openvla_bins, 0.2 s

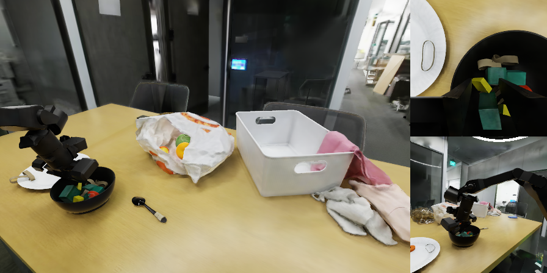R -393 133 626, 10 72 69, 96 12 -27, 40. Camera 455, 0 -90 -44

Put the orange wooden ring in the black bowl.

127 112 118 128 128 128 119
